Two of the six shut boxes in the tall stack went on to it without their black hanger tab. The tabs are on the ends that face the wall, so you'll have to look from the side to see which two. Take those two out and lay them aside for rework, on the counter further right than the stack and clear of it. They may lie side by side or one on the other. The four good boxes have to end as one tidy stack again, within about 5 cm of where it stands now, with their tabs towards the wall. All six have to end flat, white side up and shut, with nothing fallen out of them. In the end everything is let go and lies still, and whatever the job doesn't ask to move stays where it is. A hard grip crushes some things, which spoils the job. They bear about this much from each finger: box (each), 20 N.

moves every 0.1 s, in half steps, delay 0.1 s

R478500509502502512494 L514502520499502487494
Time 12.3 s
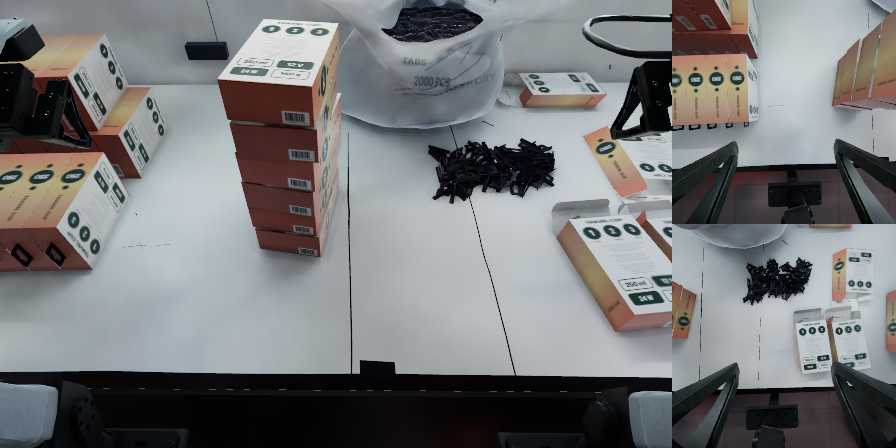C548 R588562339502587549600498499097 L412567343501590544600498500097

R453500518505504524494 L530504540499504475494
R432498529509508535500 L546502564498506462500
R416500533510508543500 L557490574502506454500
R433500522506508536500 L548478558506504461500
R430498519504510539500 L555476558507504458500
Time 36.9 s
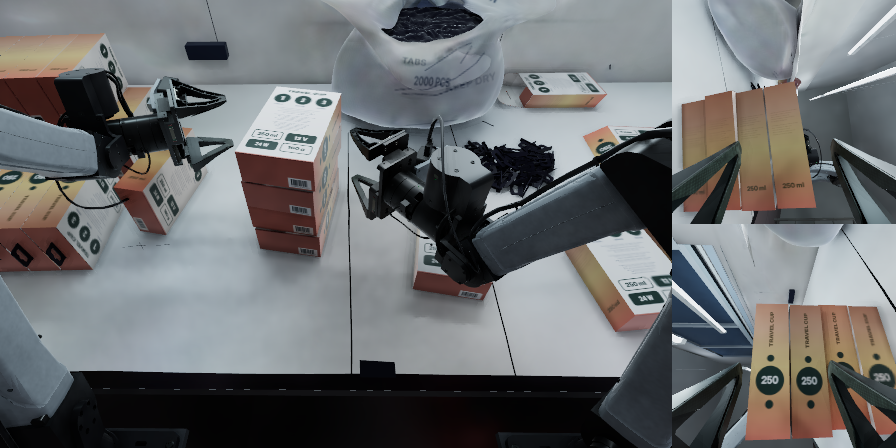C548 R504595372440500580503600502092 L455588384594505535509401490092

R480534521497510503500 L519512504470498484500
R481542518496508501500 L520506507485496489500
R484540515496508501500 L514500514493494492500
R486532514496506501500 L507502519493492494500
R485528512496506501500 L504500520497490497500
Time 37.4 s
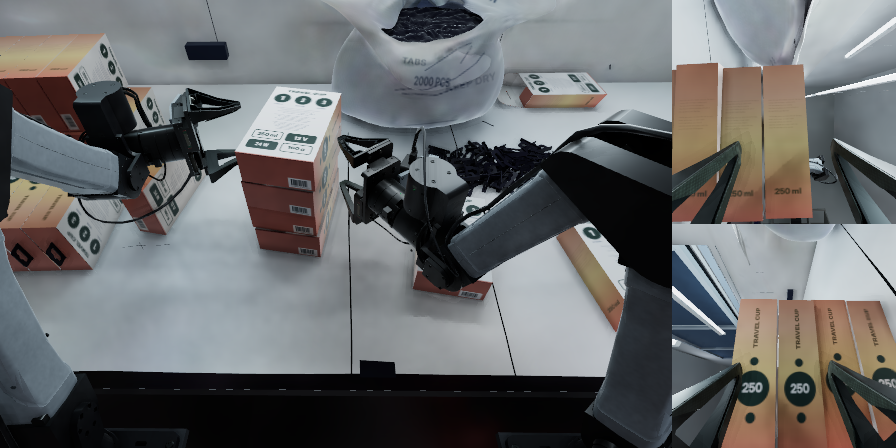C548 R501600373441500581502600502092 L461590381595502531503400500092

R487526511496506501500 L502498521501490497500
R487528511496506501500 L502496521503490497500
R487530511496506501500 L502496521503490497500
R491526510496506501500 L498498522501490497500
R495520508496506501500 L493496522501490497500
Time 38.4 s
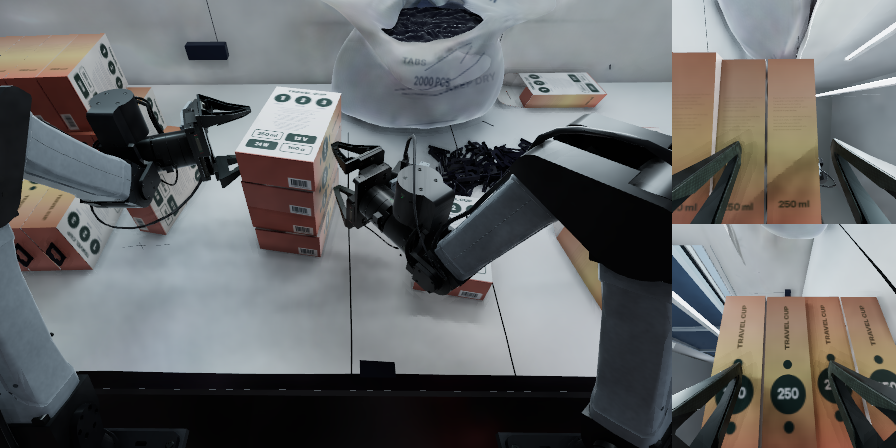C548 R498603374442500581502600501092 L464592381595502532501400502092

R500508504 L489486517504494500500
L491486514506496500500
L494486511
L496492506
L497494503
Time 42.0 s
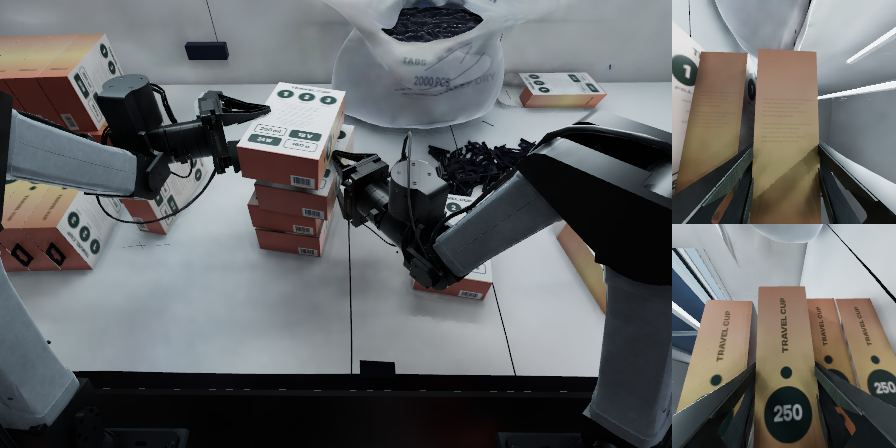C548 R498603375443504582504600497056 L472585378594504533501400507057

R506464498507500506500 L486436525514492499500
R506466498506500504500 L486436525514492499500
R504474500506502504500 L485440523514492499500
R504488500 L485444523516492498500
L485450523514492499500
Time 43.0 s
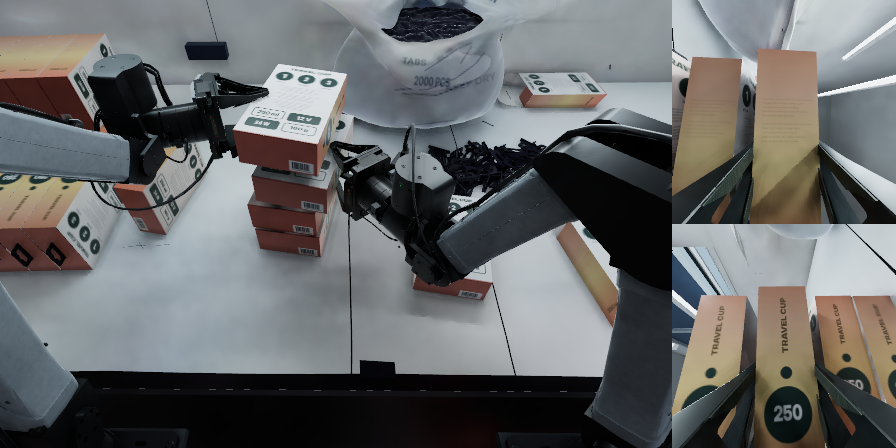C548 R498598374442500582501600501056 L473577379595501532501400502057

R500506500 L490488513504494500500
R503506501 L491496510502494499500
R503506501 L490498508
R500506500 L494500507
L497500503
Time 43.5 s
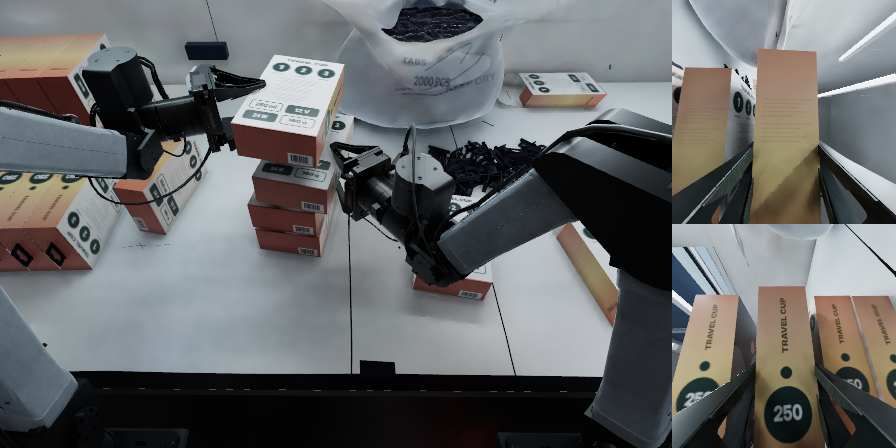C548 R498598374442500582501600500056 L472576381594501534501400501057

R501504502
R501504502
R501504502
hold
hold
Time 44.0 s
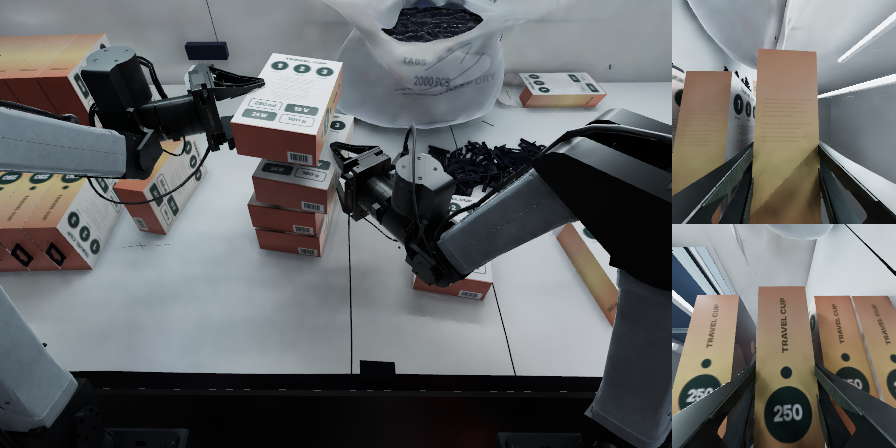C548 R498599374442501582502600500056 L471576381594501535501400500057

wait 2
R521498481499500496500
R542492460497500493500
R540484461500500494500
R547456460505498496500
R554458456504498494500
R561466446502498493500
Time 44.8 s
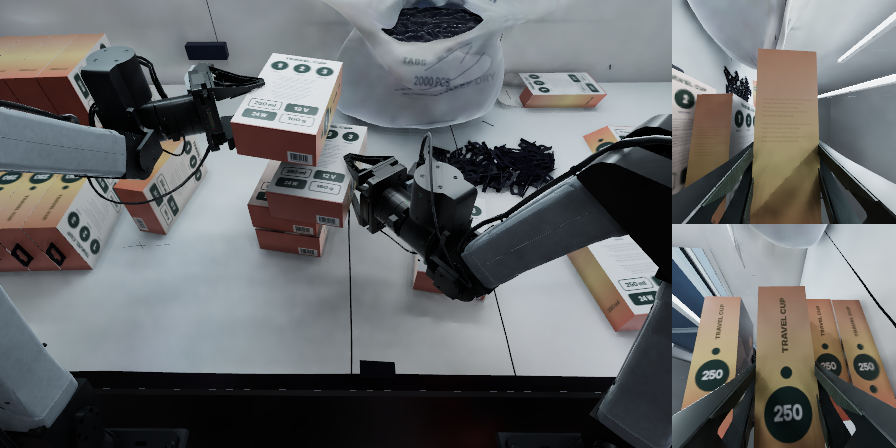C548 R508599365444508582509600496056 L471576381594501535501400500057

R564464449503496492500
R568466454503496492500
R569472458503496490500
R571478468503494490500
R572484476503492490500
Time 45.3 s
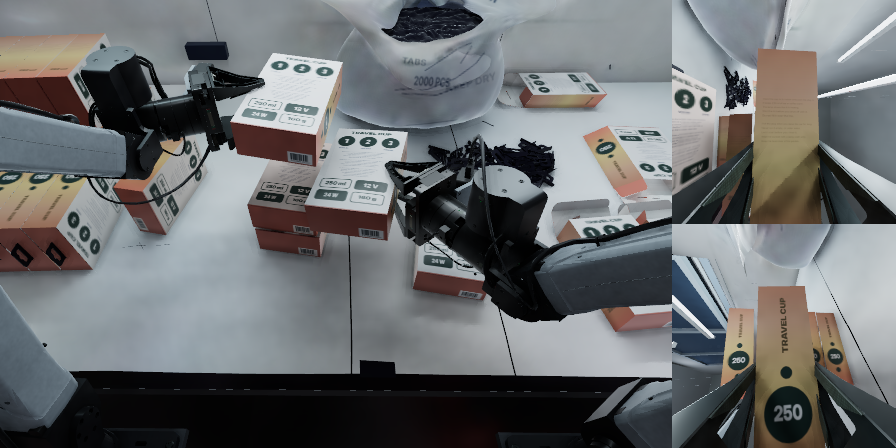C548 R523595358446513583515599495056 L471576381594501535501400500057

R572490481502490489500
R569494484500488489500 L502508499501500508500
R568494487500486489500 L504512500502500516500
R564496488502484489500 L504508500508500521500
R561498487502484489500 L509492501521500526500
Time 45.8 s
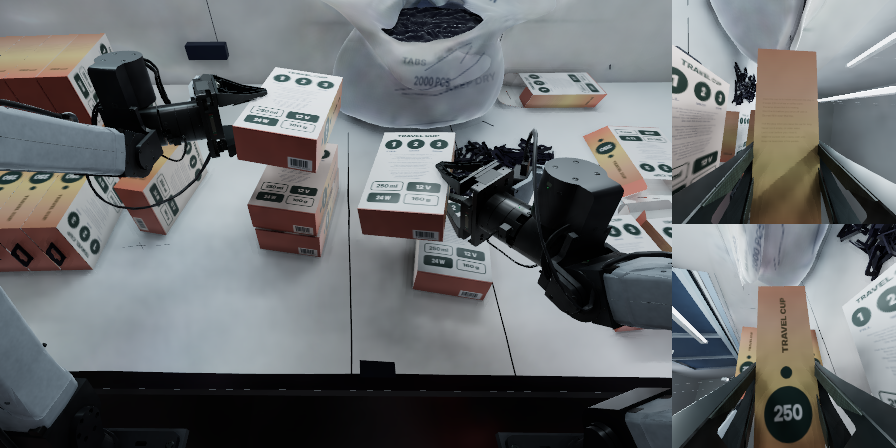C548 R544596358449520584523597491056 L471582381593511536508401511057

R561500485501482487500 L511486500527502530500
R556498485500482489500 L511488500529502531500
R547506488503480490500 L514504499531504531500
R535508491507480491500 L518516497528506528500
R518510491506482493500 L519516495524508523500
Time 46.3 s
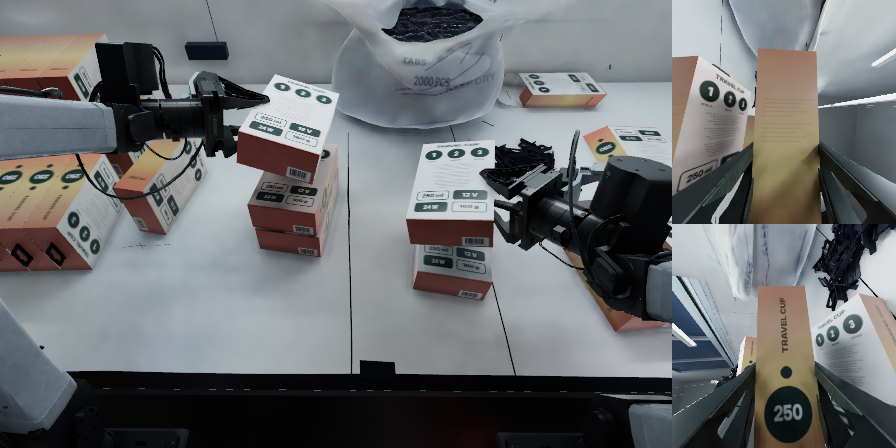C548 R559599357449525583530595489056 L471586382589526538526404506057

R501522491503484497500 L517518495518508514500
R490528491502486499500 L516520496516508509500
R490538491496488501500 L517528493510508505500
R494540490494490502500 L517538489503510503500
R495532491494492502500 L518550485497510503500
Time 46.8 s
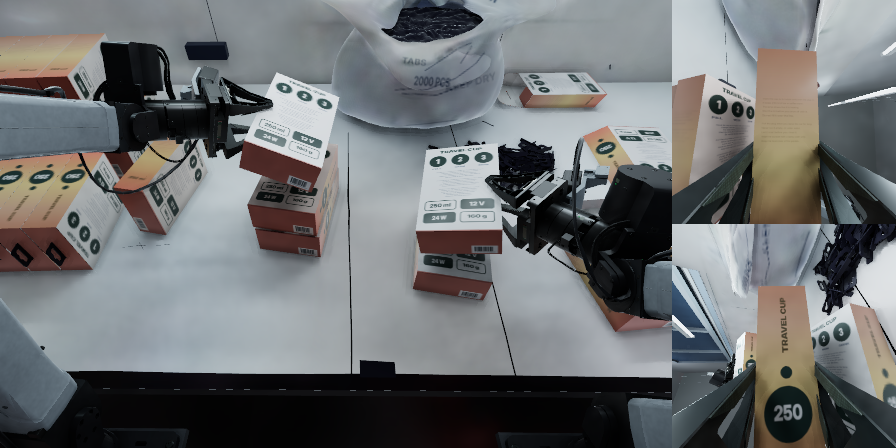C548 R559603357446524581532595493056 L471585384587526542530405495057

R495528491496494501500 L517558483493510503500
R495526491496494501500 L517564483490510502500
R495526491494494502500 L519568482490508502500
R495528493494494502500 L519568482490508502500
R495522493497494503500 L519562482490508502500
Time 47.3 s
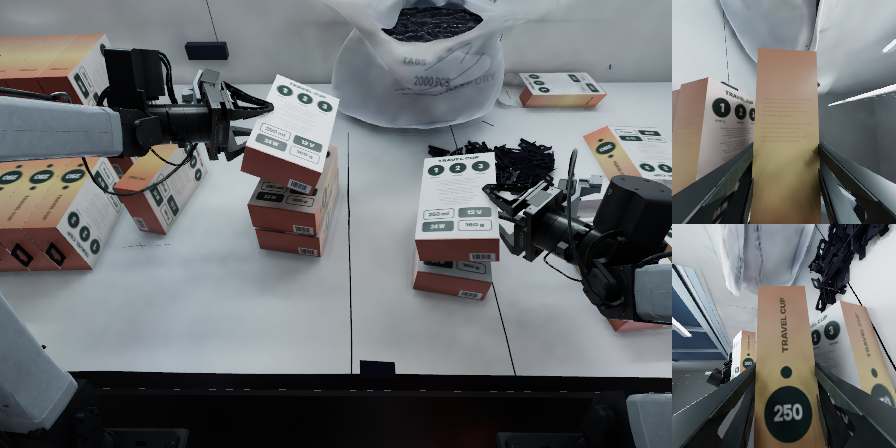C548 R559607357446524581532595494056 L471588384587525542531405494057

R496516491495494504500 L517554483488510502500
R496512491494494502500 L516550481490510502500
R495508491495494504500 L516546481490510502500
R495508491495494504500 L516544481490508502500
R495508491497494503500 L516544481490508502500
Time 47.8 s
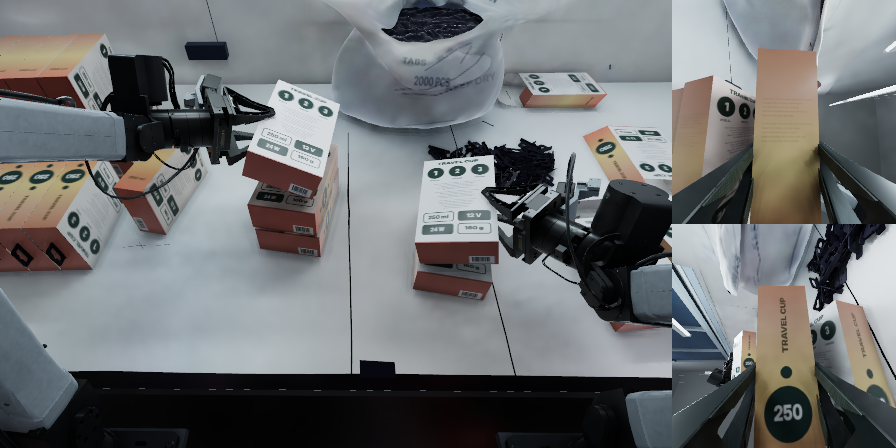C548 R559608357446524581532595494056 L471590384587526541531405495057

R495506493496496501500 L515538483492508501500
R496506495 L510526487494506500500
R497504499 L505510492
L503504492
L502502495
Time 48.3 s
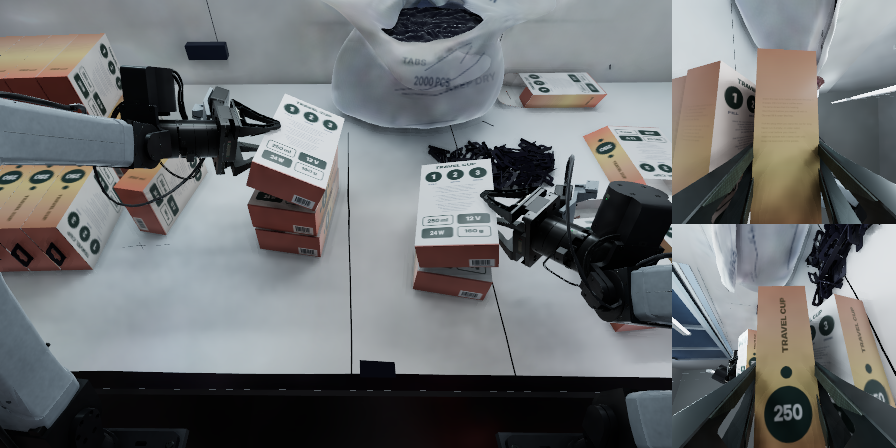C548 R559609356444525579531595493056 L473595382588528538531405497057

L500502496
L501500497
hold
hold
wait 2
R500498500500500500531 L500500500500500500530
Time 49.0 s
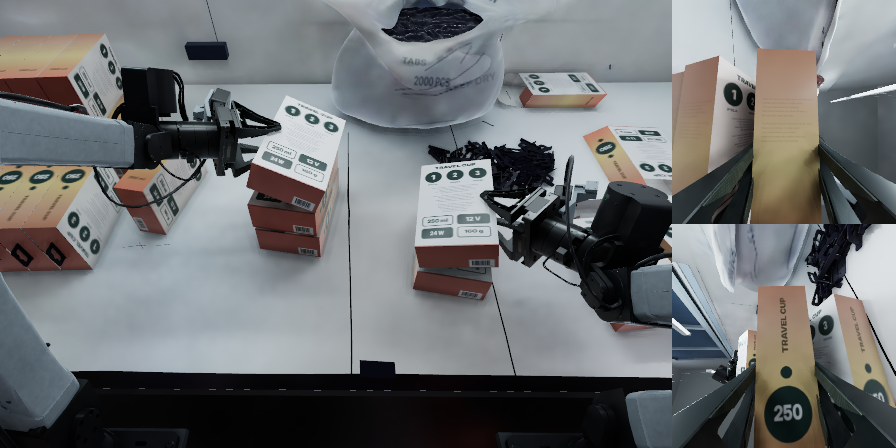C548 R559609356444525579531595492056 L473595381588528537531405497057

R500498500500500500531 L500500500500500500530
R500498500500500500516 L498500501500500500515
hold
hold
hold
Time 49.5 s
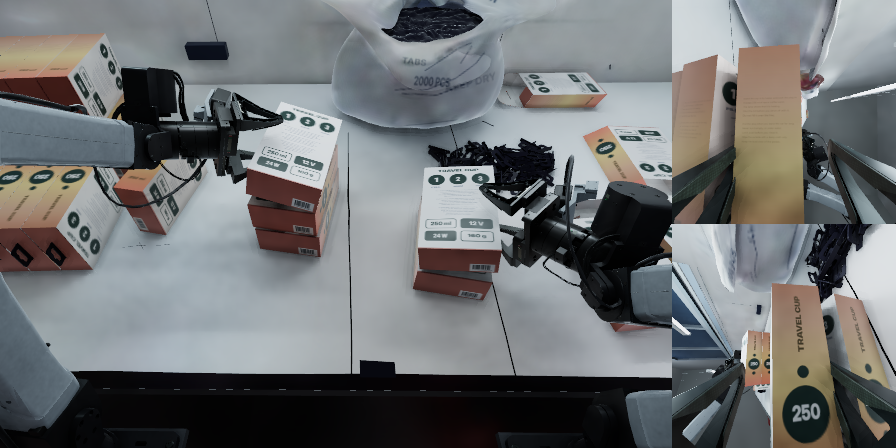C548 R559609356444525579531595492085 L473595381589528537531405497086

R524504495 L472506506
R548508490 L447510512
R561508487 L429504517
R558506484 L417496524
R544486485501492497500 L431454527511498500500
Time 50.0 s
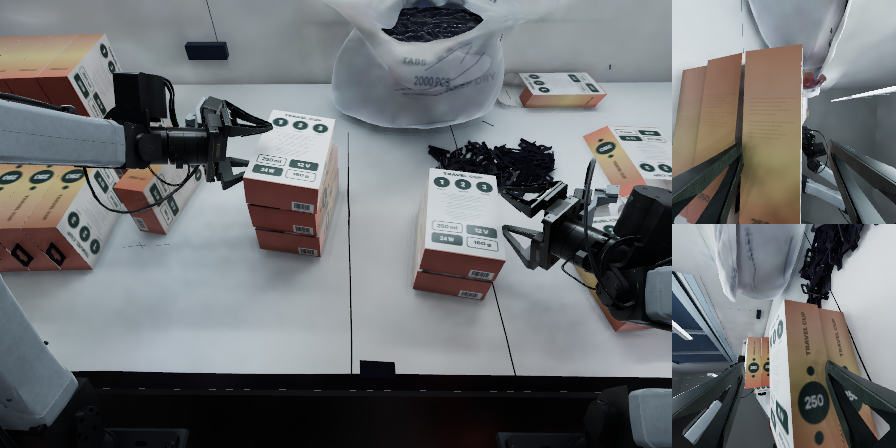C548 R569611354446526580529595488086 L464598381589530535531405503086

R532462490506492498500 L446416527515500501500
R526426494511492496500 L456414526517500506500
R527406498513494495500 L457422521521500511500
R525406499512494493500 L459434520523498515500
R529408497514496492500 L454452520527498524500
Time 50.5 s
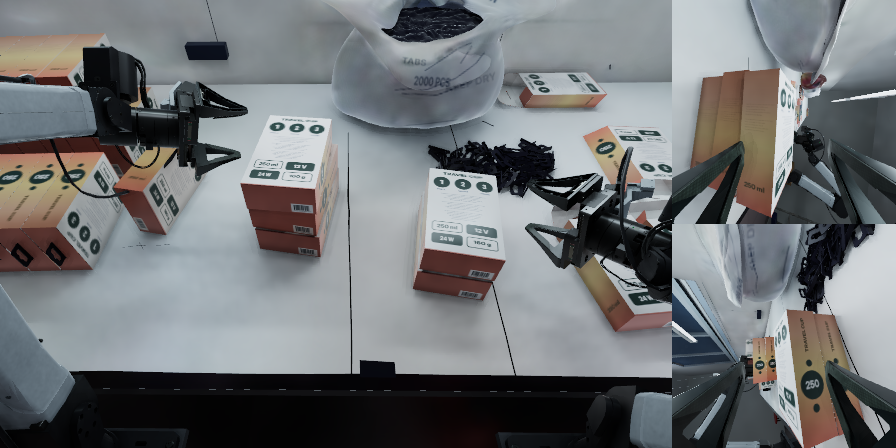C548 R575600352444527579528595487086 L458590382589533533534406504086

R533410496512496493500 L449468522528498532500
R531418497510496494500 L446480527530496533500
R519442499512496493500 L438492533532496543500
R506466500512496493500 L428506530528494549500
R501484497507496495500 L421514535529494557500
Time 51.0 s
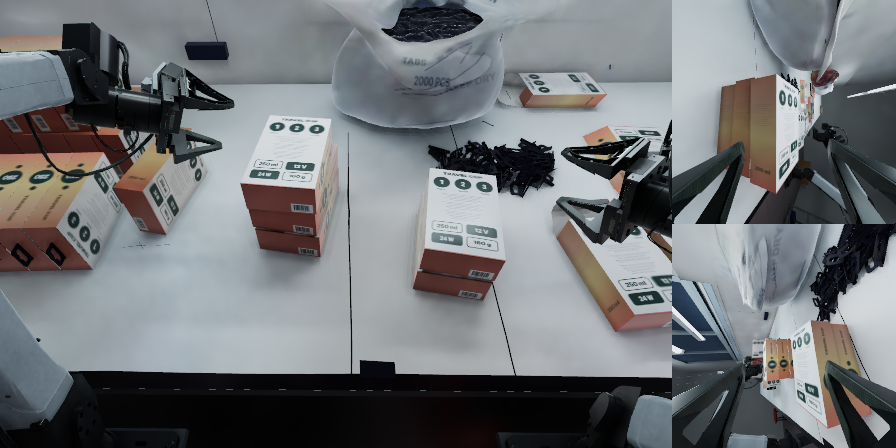C548 R580589352444525579529595491086 L450587382581547535552415494086

R502488499 L416522537528494560500
R504488500 L413526536527494563500
R505486502 L410526533525494563500
R503490501 L409526531522494562500
R502494499 L407524530520492563500
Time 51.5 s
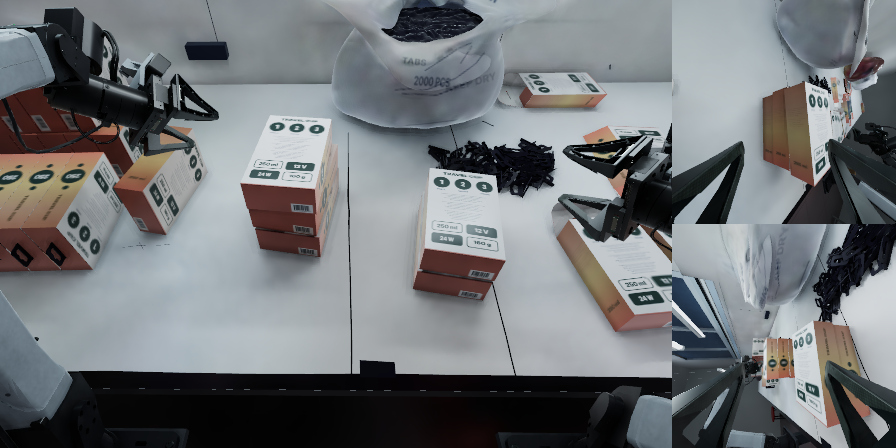C548 R580588352444524579531595493086 L441592384564565541575435485086

L406520528520492563500
L405518526518492564500
L404512524518492564500
L404510523518492564500
L403508521519490561500
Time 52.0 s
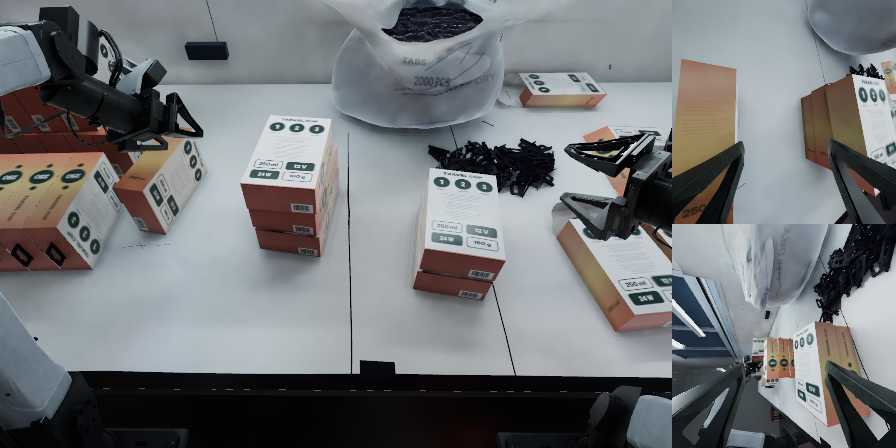C548 R580587352444524579531595493086 L428598387537579548593469479086

L409508514518490557500
L422506504512490547500
L436504501509490535500
L447504501508490527500
L454504498508490521500
